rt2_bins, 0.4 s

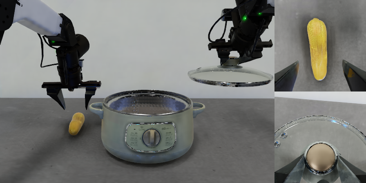R 444 -276 228, 75 3 -66, 5 -100 1, 46. L 470 184 85, 32 0 -95, 1 -100 0, 66. Camera -334 -15 334, 97 1 -24, 1 -100 0

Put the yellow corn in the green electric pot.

0 128 129 127 128 128 128 253 129 129 121 128 128 132 63
